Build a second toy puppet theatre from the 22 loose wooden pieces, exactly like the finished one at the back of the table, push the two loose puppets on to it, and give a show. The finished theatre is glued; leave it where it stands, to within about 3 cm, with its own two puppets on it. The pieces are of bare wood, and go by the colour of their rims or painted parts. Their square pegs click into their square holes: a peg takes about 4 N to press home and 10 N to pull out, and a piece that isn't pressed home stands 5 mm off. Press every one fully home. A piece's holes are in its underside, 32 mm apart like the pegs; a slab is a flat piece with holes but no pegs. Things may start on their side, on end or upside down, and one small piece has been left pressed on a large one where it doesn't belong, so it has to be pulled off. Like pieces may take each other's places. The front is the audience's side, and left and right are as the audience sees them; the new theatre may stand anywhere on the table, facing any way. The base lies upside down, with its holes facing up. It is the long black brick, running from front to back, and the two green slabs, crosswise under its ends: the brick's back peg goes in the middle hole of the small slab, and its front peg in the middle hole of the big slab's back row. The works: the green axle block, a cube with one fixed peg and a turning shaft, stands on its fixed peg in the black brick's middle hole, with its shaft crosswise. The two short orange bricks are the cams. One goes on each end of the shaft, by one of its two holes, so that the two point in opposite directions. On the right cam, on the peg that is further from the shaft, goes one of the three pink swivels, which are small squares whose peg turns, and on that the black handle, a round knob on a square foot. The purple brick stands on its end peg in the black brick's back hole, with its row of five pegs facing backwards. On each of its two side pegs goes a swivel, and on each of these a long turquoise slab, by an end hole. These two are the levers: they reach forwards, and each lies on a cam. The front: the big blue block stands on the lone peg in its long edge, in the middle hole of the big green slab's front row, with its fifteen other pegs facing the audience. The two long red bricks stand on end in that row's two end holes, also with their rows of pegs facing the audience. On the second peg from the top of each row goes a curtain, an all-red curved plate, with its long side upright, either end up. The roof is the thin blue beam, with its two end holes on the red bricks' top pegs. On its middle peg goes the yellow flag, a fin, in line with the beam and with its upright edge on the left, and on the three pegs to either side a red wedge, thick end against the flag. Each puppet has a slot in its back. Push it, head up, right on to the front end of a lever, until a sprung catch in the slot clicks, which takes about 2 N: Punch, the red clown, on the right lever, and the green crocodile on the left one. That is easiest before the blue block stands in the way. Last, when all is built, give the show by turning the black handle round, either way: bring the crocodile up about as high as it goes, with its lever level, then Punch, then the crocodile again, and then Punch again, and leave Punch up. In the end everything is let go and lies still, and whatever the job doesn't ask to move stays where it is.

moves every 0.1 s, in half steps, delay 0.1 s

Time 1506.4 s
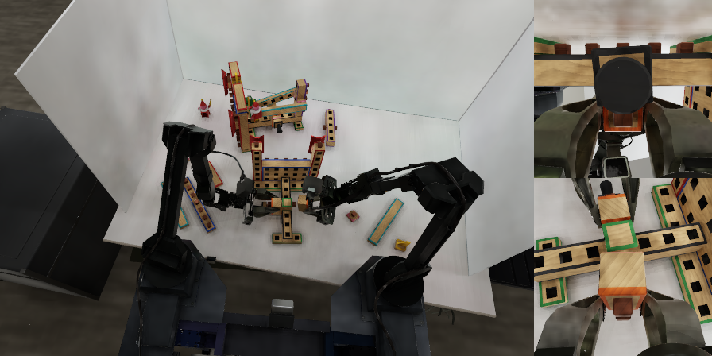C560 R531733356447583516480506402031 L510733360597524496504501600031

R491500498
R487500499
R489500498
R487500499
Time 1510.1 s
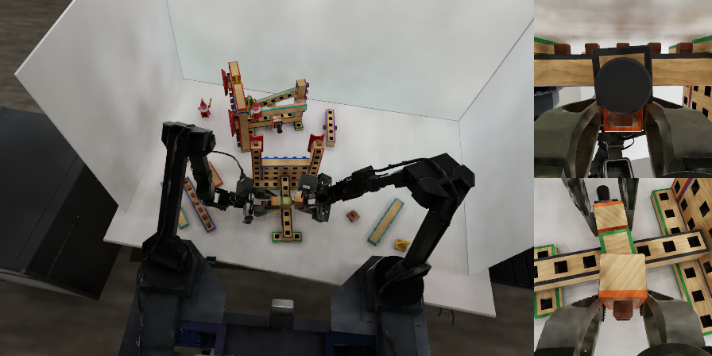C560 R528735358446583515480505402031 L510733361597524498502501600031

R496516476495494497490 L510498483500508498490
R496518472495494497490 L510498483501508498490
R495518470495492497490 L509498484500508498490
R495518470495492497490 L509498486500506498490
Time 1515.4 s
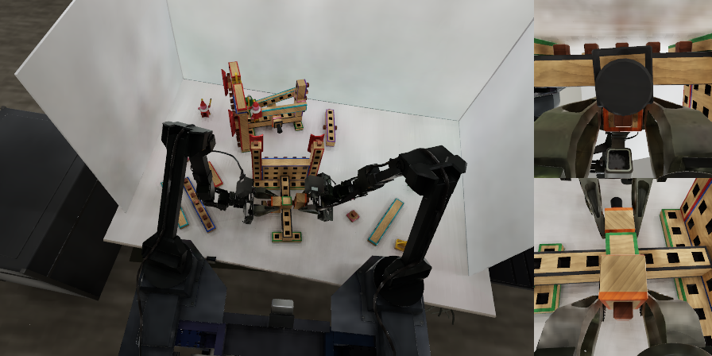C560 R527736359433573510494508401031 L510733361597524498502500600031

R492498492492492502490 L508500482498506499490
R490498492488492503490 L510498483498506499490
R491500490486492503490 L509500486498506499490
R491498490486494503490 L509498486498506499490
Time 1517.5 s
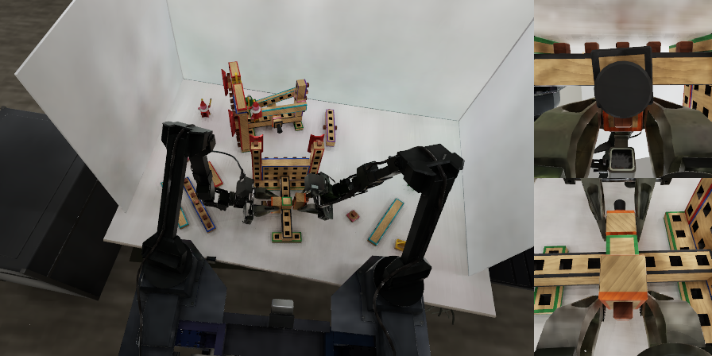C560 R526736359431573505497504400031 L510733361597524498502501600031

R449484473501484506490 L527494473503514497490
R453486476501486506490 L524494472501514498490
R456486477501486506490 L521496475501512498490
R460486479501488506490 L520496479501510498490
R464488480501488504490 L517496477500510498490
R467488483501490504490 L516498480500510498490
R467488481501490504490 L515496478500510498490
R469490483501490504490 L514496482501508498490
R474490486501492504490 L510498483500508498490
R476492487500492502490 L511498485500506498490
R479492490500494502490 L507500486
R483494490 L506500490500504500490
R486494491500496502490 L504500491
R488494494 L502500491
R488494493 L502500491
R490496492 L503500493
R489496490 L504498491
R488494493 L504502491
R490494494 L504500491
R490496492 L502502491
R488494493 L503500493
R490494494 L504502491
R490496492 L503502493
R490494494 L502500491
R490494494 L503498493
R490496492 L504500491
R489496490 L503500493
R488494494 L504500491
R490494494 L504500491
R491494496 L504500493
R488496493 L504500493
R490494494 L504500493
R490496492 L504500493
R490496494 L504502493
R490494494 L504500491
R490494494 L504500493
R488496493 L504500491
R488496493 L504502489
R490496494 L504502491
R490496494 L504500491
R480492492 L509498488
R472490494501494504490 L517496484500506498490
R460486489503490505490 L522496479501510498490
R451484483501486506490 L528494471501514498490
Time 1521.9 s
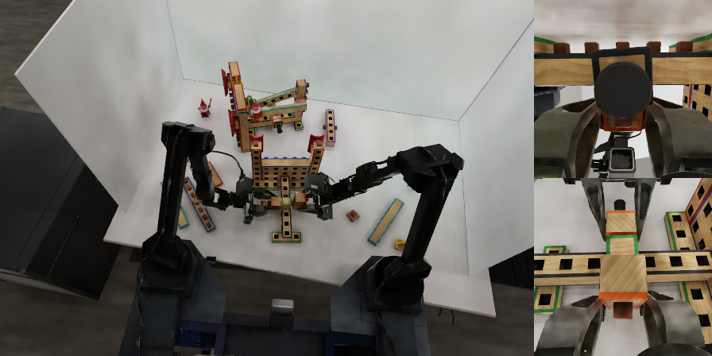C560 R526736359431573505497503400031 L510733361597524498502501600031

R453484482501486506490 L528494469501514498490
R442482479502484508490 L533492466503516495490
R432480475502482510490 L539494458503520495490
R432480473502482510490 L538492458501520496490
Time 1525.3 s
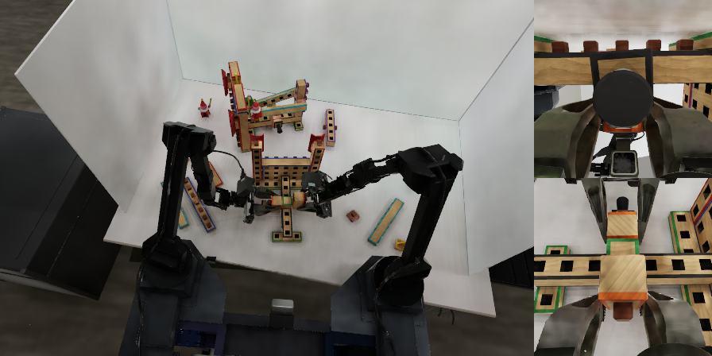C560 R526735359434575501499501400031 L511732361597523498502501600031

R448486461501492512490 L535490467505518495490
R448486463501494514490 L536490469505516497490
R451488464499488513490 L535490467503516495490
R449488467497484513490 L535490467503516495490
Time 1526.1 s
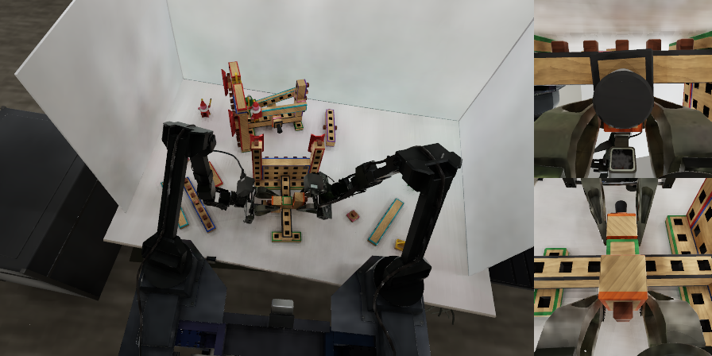C560 R525736359430572504498504400031 L511732361597523498502500600031

R450480473502484501490 L532490470503516497490
R457482475502486501490 L530492470503514497490
R463486474499488504490 L527492473503514497490
R466486477499488504490 L525492476503512497490
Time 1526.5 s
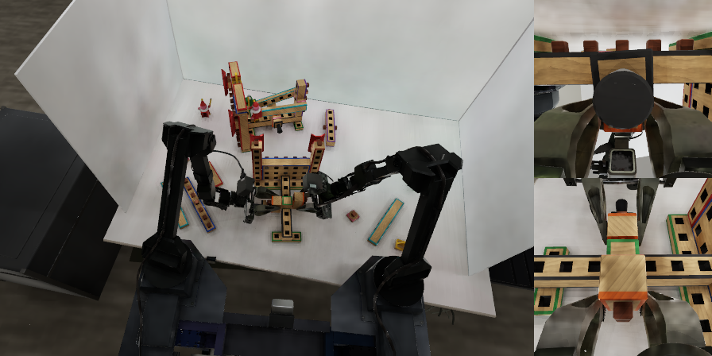C560 R525735359432573504498503400031 L511732361597523498502501600031

R470488476499490504490 L522494479503512497490
R473488482499492504490 L522494479503510497490
R477488481499492504490 L520496481501510498490
R477490483499494504490 L520494481501510498490
R480490484499494502490 L517494486501508498490
R484490485 L515496484501508498490
R489492486 L513496487501506498490
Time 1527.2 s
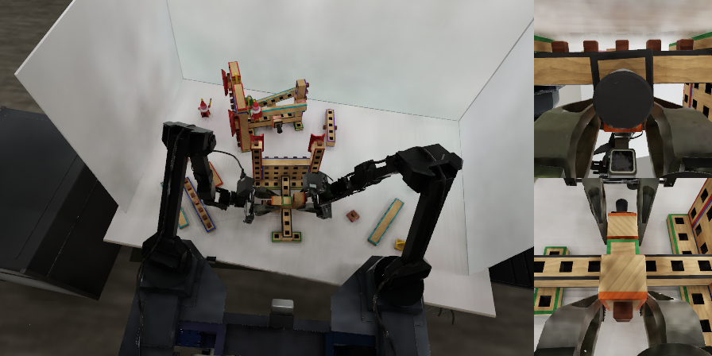C560 R525735359432573503499503400031 L511732361597523498502501600031

R491494488499498502490 L511498487501506498490
R496494491 L510496491
R498496490500498500490 L506498492502504500490
R500496490 L506498492
R504498491498500500490 L503500493500502500490
R506498492 L503500495
R504498491 L503500495
R504498493 L503500495
R504498493 L503498497
R504498491 L503500495
R504498491 L503500495
R503498493 L503500497
R504498493 L503498497
R502498491 L503500495
R504498491 L503500495
R504498491
R504498491 L503500495
R503498493 L503500495
R504498491 L503500495
R503498493 L503500495
R503498493 L503500495
R505498495 L503500495
R503496495
R504498491
R503498495
R503498495
R503498495
R501498496
R501498494
R501496496
R503498495
R501498496500502498490 L500504498
R500500490499500496490 L498508499
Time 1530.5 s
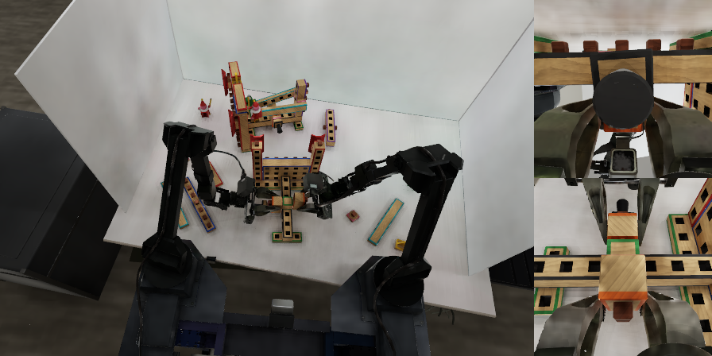C560 R526735359432573503499503400031 L511732361597523497503500600031

R500500490 L495510497498500499490
R500502490499498494490 L495514497
R499504488496498493490 L494514499495500497490
R501506487496498493490 L492518502
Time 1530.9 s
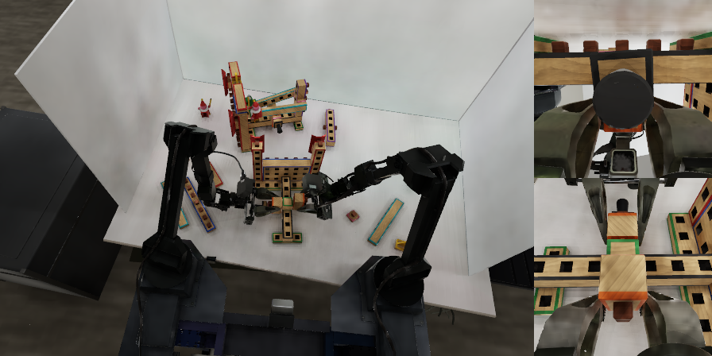C560 R526735358433575503498503400031 L511733360598522497503500600031

R501508487498498492490 L492520502496498499490
R504508489499498494490 L492518502
R499508488499496494490 L492518500
R502506489 L492518502
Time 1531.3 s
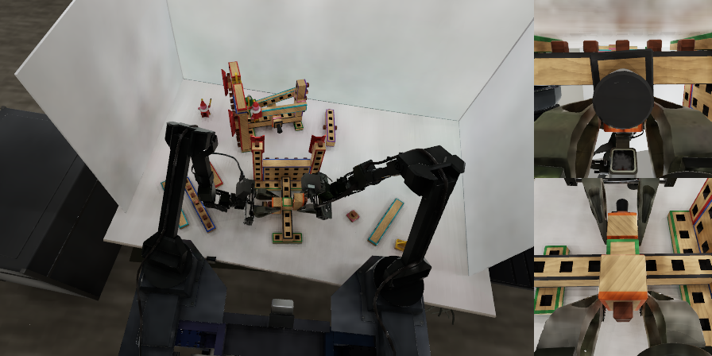C560 R526735358435576503498502400031 L511733360598519497503501600031

R503508487 L492520500
R498504492500498498490 L493514504499498502490
R494500493 L493508506
R495498495500498500490 L496502507500498500490
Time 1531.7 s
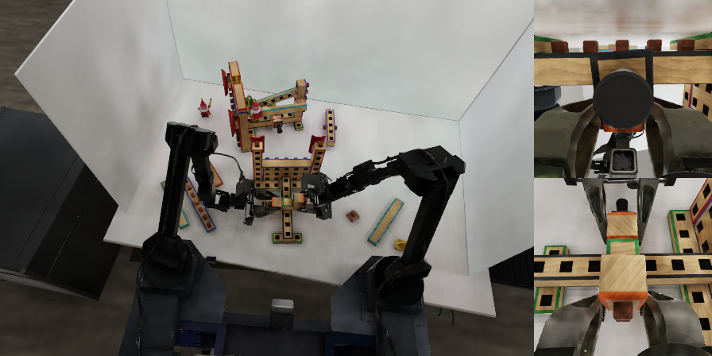C560 R526735358436576503498502400031 L511733360598519497503500600031

R494494499 L496498507
R494494499 L496498509
R494492499 L496498509
R494494499 L496498509
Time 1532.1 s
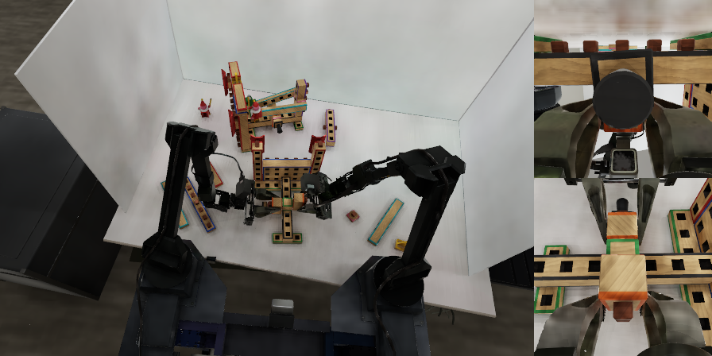C560 R526735358436577503498502400031 L511733360598518497503500600031

R494494499 L496498509
R494496499 L494498510
R494496501 L496500509
R496496501 L496498509
R494496501 L496498509
R494494499 L496498511
R494496501 L496498509
R496496499 L496498511
R494496501 L494498510
R494496501 L496496511
R494494499 L496498509
R494494499 L496498511
R494496501 L494500508
R494496499 L496498511
R494494499 L496498509
R496496499 L496498509
R494494501 L496498511
R496496499 L496498509
R495494503 L496498509
R494496501 L496500509
R494496499 L496498509
R493496497 L494498510
R496496499502498501525 L494498510500498500525
R494496499502498501525 L496498509502500500525
R496494499502500501521 L496500509500498500521
R496494501 L496502511
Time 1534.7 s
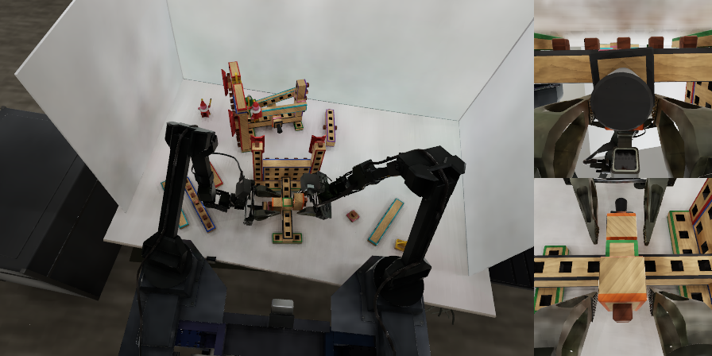C560 R526735358436576503498503400053 L511732360598518496504500600053

R496496499 L495504514
R497498497 L494504512
R497496497 L494502512
R499498494 L494504512
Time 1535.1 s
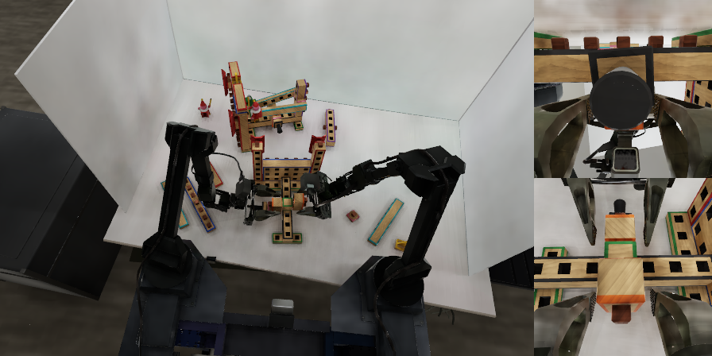C560 R525735359435576504498503400054 L511732360598517496504500600055

R498496499 L494504512
R509494496 L493500512502498501500
R521492495498500500500 L493494512506500501500
R530488497 L493490514510500500500
R534488498497502503500 L489490515510500500500
R526490498 L489494515506498501500
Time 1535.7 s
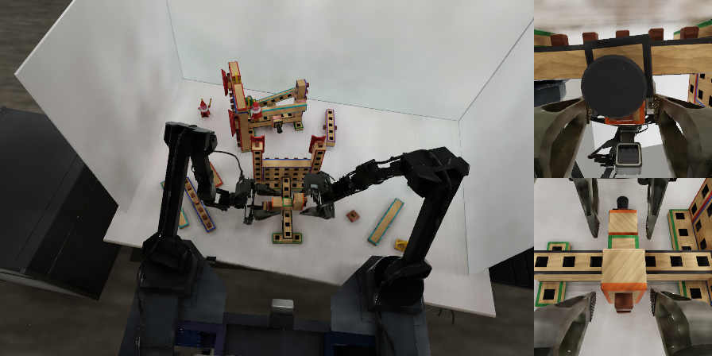C560 R528734358435576502499503400054 L511730359598517495506496600055

R519484495497502503507 L489496513506498501500
R517476494495502503507 L489494515506496501500
R521470493492500502500 L491494512506498501500
R521470495492500502500 L489494513506498501500
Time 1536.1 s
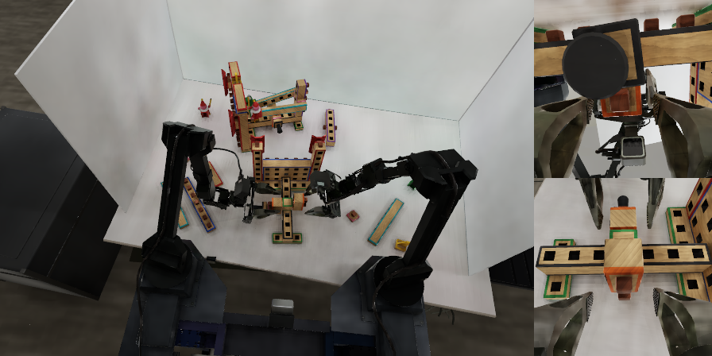C560 R532731357434575501499500400060 L511729360599516494507491599055

R519468495 L488494511508498500500
R518468498497500503500 L488494511506498501500
R525474500494504501500 L490494509506498501500
R530480505494506499500 L488496511504498501500
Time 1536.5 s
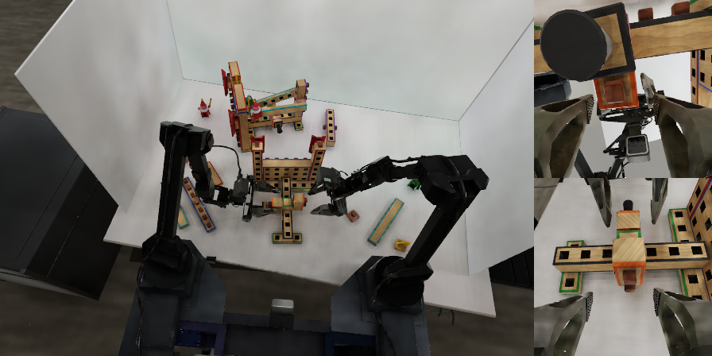C560 R535727356433574497499495400061 L511727360599515494508486599055

R531482511495508497500 L488496509504498501500
R532482513495508495500 L488496511
R531482511495508495500 L488498511504498501500
R534482513495508497500 L488496511506498501500
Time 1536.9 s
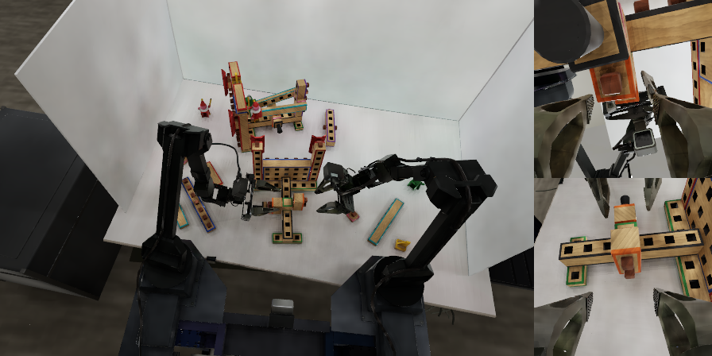C560 R540724356434575496494490401061 L510725360599514493510483598055

R529484512495508497500 L488496511
R529492518499510496500 L488498511504496501500
R526498525501510496500 L488498511504496501500
R529502526499514496500 L488496511504498501500
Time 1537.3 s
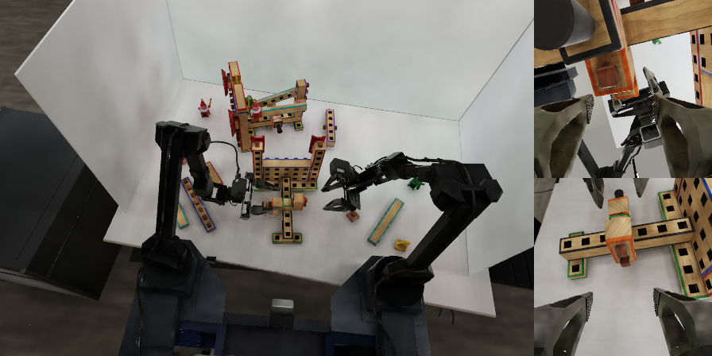C560 R545723358436577497490487401061 L510724360599514492511479597055

R530504530499514494500 L488496511504498501500
R530506530499514494500 L488496511504498501500
R529508528499514494500 L488496511506498501500
R526508525499514496500 L488498511504496501500
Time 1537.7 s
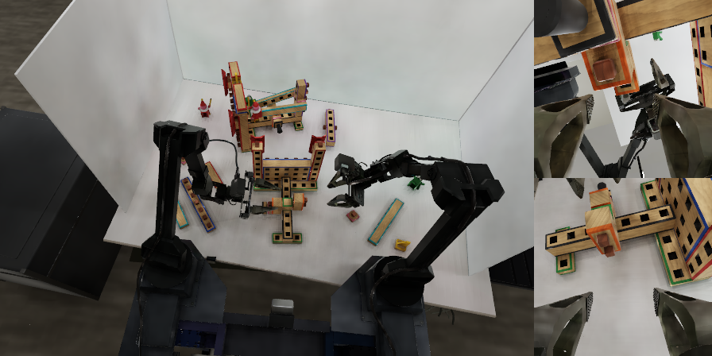C560 R549723361438578501482487403061 L509722360599513491512475596055

R526506525499514496500 L488498511504496501500
R529508526499514496500 L488498511504496501500
R529508528499514496500 L488496511506498501500
R530508530499516496500 L488494511506498501500
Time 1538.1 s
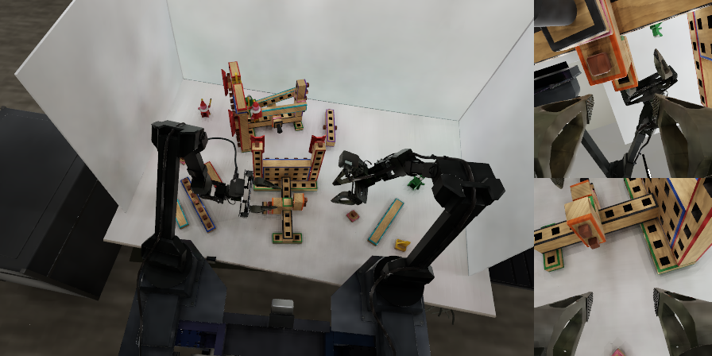C560 R554724365440580505474487404061 L509721360599513491513471595055

R532506530501516496500 L488496509504498501500
R532508530501516496500 L488496511504496501500
R529508526501514496500 L488498511504496501500
R528508524499514496500 L486496509506498501500
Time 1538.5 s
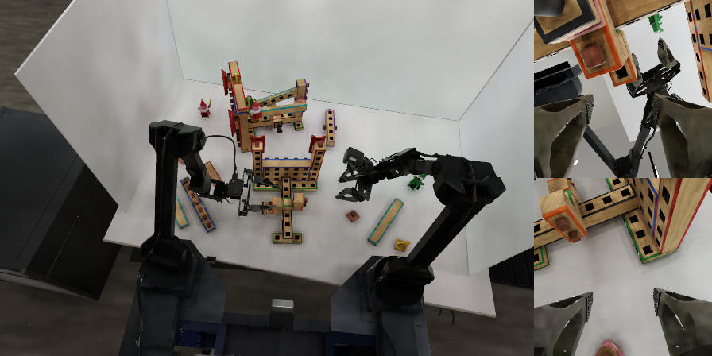C560 R558726368442581509466487407061 L509720360599512490514467593055

R529506526499514496500 L486494509508498500500
R533508525501516496500 L486494511510498500500
R535508527501516496500 L486494509509498502500
R533506527501516496500 L486494509507498503500
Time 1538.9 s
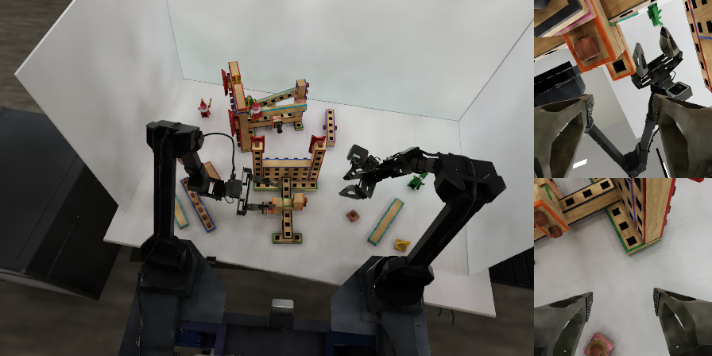C560 R562727372445583513459488410061 L508718360599511489515461591055

R533508527499516496500 L486494509508498500500
R530508524499514496500 L486496511506498501500
R530506524499514496500 L486496509509498502500
R532508523499514496500 L484492510511498502500
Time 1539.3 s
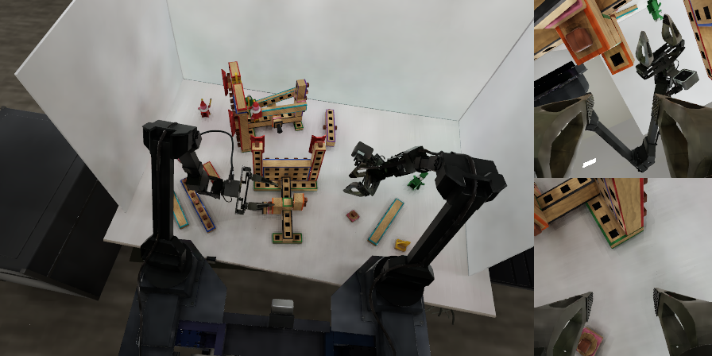C560 R567728375448584517452488413061 L507716360599511488516455588055

R533508525501516496500 L484492510513500501500
R535508527501516494500 L484494510511500502500
R537506526501516494500 L486492509510500500500
R535508525499516496500 L484492510510498500500
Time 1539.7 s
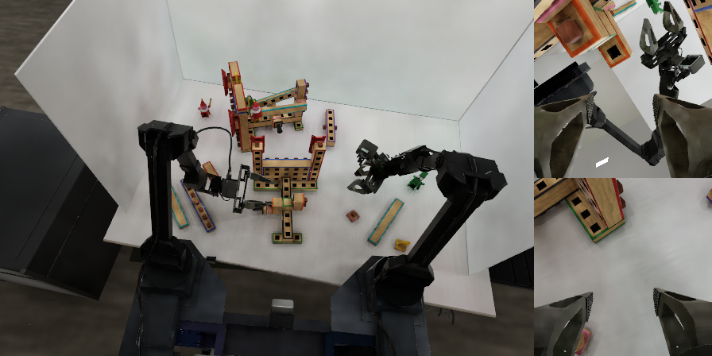C560 R572729378452585521444488418061 L506713359598511486518448583055

R529506520499514496500 L484494512508496500500
R530506522499514496500 L486496511509498502500
R532506523499514496500 L484492510513500501500
R533506527499516494500 L483490506515500501500
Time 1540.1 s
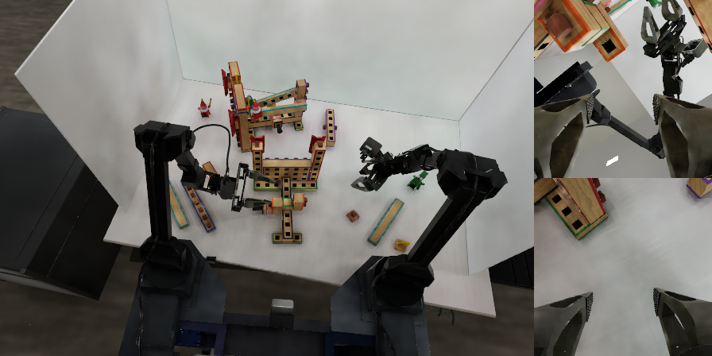C560 R576731381455586523438488422061 L505711359598511484519441579055

R535508527499518494500 L482492510515498501500
R535508525497518495500 L483492508512498499500
R529506520499514494500 L485496508508498500500
R526508523496516493500 L483492506513500501500
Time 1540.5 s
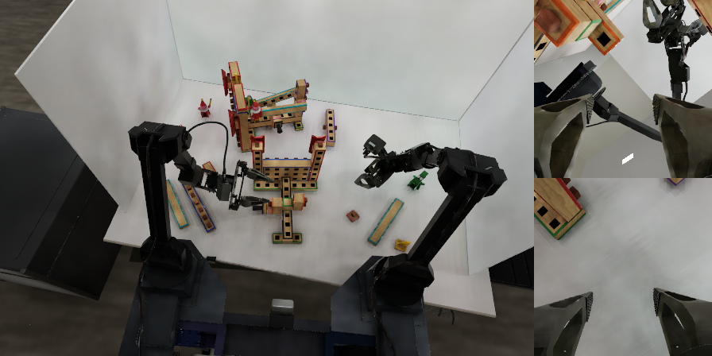C560 R580732384460588525431488429061 L503709359598511483520433572055

R524508531494520493500 L479488507519502502500
R521510536492522492500 L477486507523502501500
R511506530496514493500 L479492509515500501500
R503504530496512491500 L479490505518502500500
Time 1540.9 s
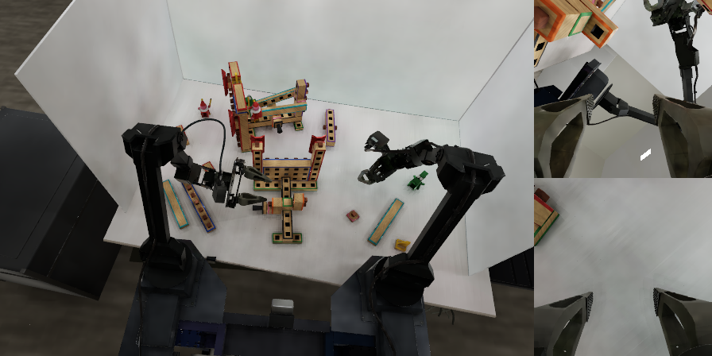C560 R584734387466591525422487439061 L501706358597512480522425562055

R500502535494516491500 L478488503523504501500
R500502535494516491500 L477488505523502501500
R496498538498514490500 L475490506523502501500
R495498538499516488500 L474488504525502500500
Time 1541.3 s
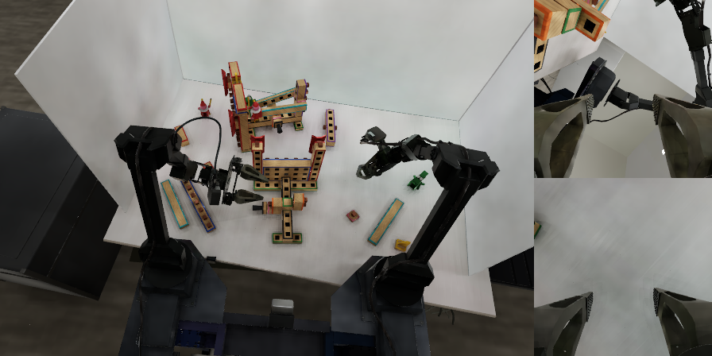C560 R584735391472593523415487448061 L499702356596514477524415548055

R491496539500516490500 L474490504523502503500
R487494542502514489500 L476490504523502503500
R489492542502514491500 L476494504523502503500
R487494542502514491500 L476492504523504503500
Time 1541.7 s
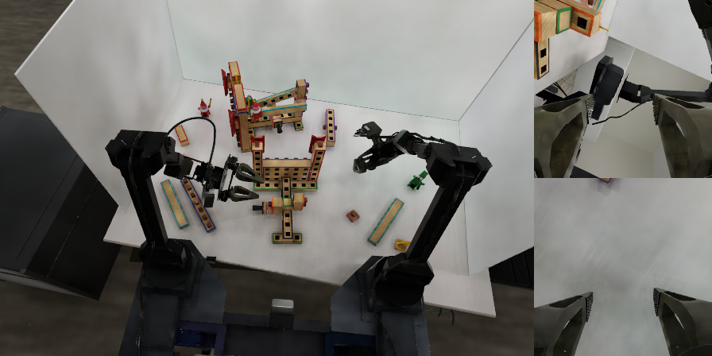C560 R583736396480595523409491459061 L496699355595518475525408531055

R492492535504510493500 L479498507513500503500
R492490535506508492500 L481498505513500501500
R488488538506510492500 L481498505515500503500
R486484544509514494500 L479498505517500502500
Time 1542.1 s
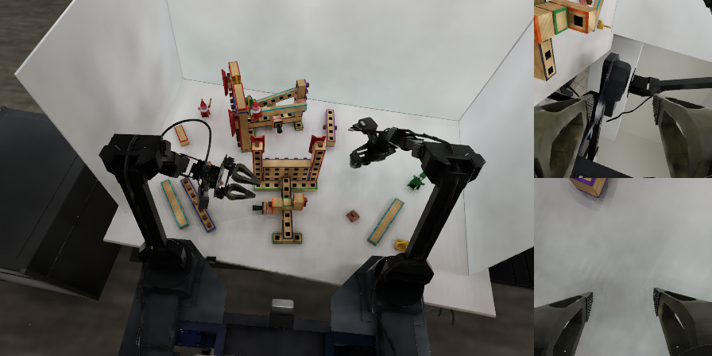C560 R581736400485596524406494466061 L493698353594521473526405518055

R483486541507510494500 L479498505517500502500
R483484541509510494500 L479500505515500505500
R483486541509510494500 L479500505515500503500
R481484541511512495500 L479500505517500502500
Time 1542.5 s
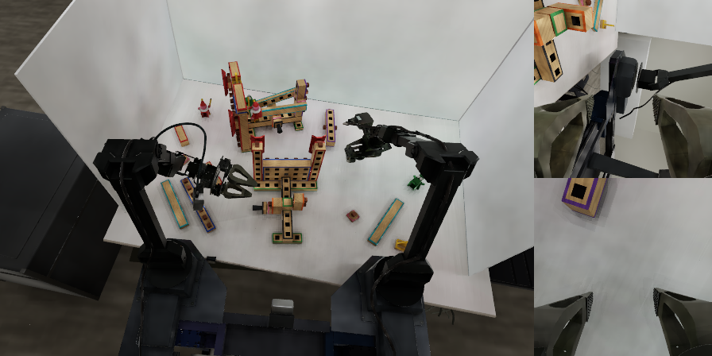C560 R578735405490596526403497474061 L490696352593524472527404504055

R479482544511510495500 L479500507517500504500
R484484537509506496500 L483502506509498504500
R481482535512506497500 L483502508509498504500
R482480537512508499500 L483504506511500504500
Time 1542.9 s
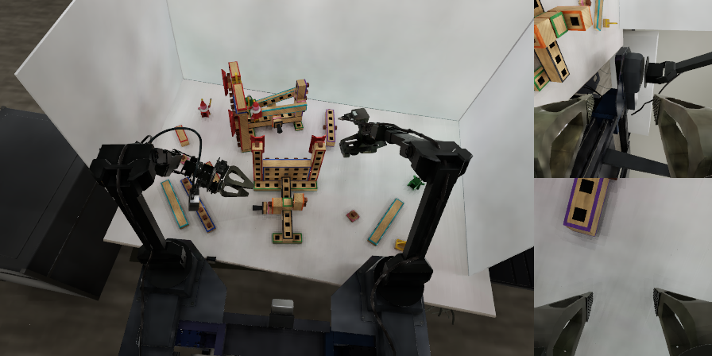C560 R576734409494596529402500481061 L488695351592528471527404492055

R477480540514510499500 L481502506513500503500
R475478543514510499500 L481502505513500503500
R476478538512508497500 L479502509513498503500
R476480536512506497500 L481504508511498504500
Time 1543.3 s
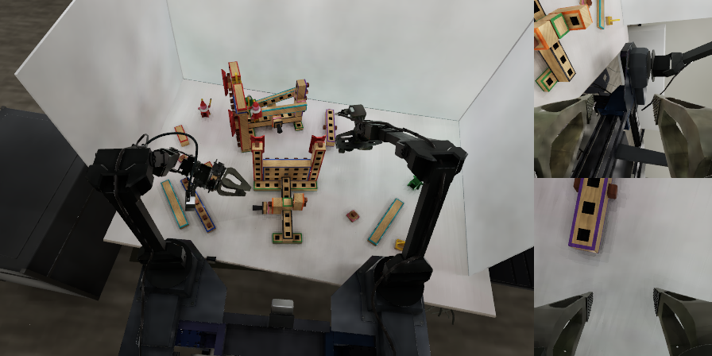C560 R573733413497594533401501488061 L486695350590531470527406481055

R474478539514506499500 L481504505511500504500
R476478536515506501500 L483504506512500506500
R478478536515506501500 L481504508510498506500
R477476534513506501500 L481504508509496504500
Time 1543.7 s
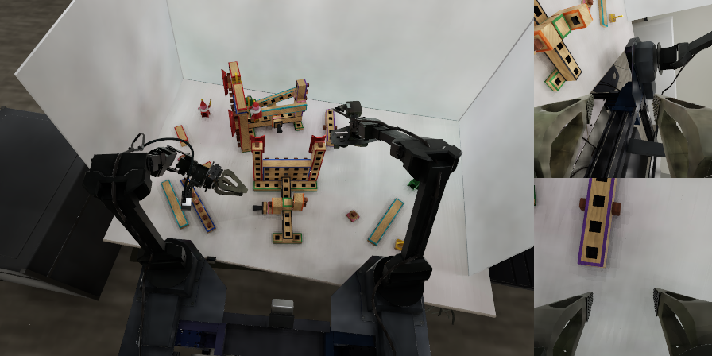C560 R570731417500593537400502494061 L484694349589535470527408471055

R477476534512504499500 L484506510507496503500
R482480527510502500500 L488506511503494503500
R481480525510500500500 L490506511503496503500
R483480524511502502500 L488506511505496503500
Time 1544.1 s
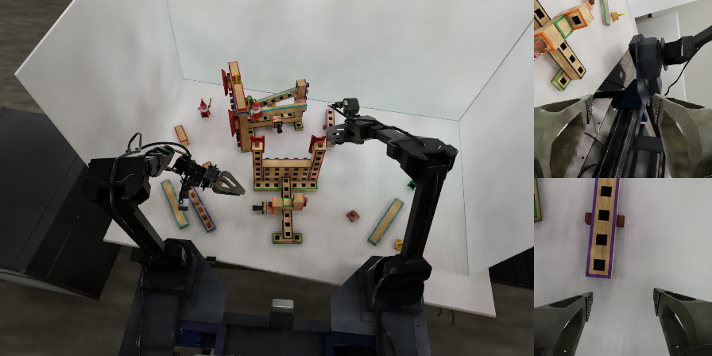C560 R567730420501592540400502498061 L482694348588538470527410465055

R482478527511502502500 L488508511505496503500
R480478527511502502500 L486508511503494503500
R481482525511502502500 L489506513503494503500
R481480525511500502500 L488506511501494504500
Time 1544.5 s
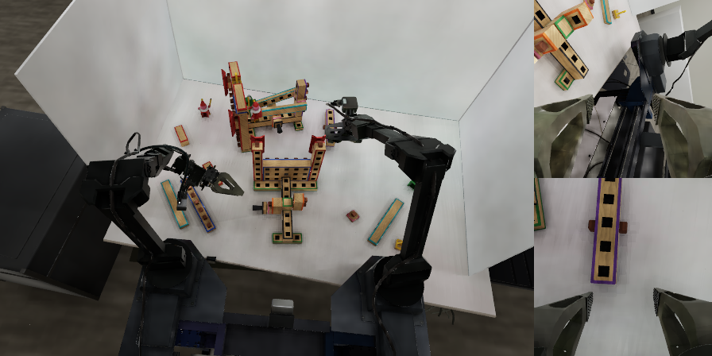C560 R566730421502591541400501501061 L482694348587539470526412460055

R483480524511500502500 L491506512501494504500
R485480524511500502500 L490508511500494502500
R485482522509502502500 L488506511502494501500
R483480523509502502500 L489506513503494503500
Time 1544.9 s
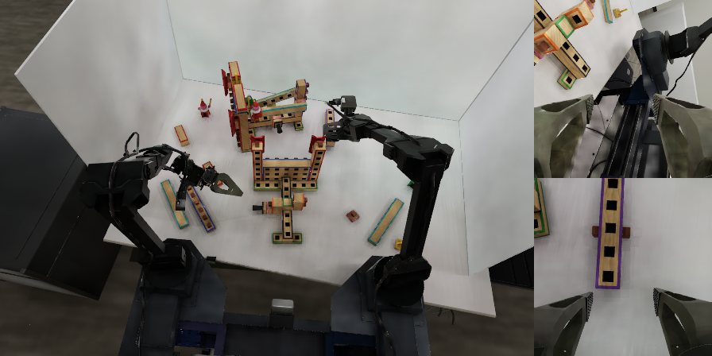C560 R564729423502590543400501503061 L481694347586541470526413457055

R483480523509500502500 L490506511501494504500
R480482521508500500500 L490506511501494504500
R485482522510500500500 L489508513500494502500
R482480521511500502500 L489508513502494501500
